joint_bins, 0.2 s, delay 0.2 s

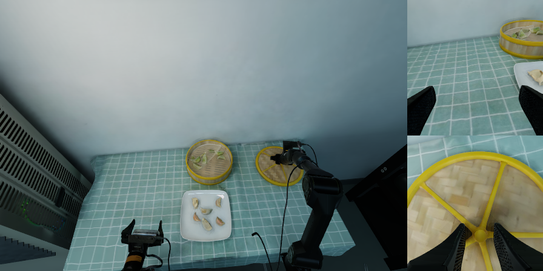R joints -15 115 -74 0 25 -1, 461 -404 55, 46 -11 -88, -22 -97 1, 33. L joints -5 -1 0 -8 23 11, 172 272 152, 94 -10 -34, -14 -99 -9, 99. Camera -87 51 953, 65 -4 -75, -10 -99 -3

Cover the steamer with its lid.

128 128 128 128 128 129 0 128 128 128 128 128 128 255
